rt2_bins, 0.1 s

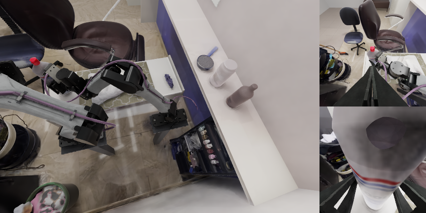R 303 324 125, 59 77 -24, 79 -61 0, 67. L 176 317 360, 81 7 -58, 9 -100 0, 0. Camera -209 -23 780, 35 -21 -91, -25 -96 13

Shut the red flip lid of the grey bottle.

0 128 128 128 128 128 128 180 128 128 128 128 128 128 255
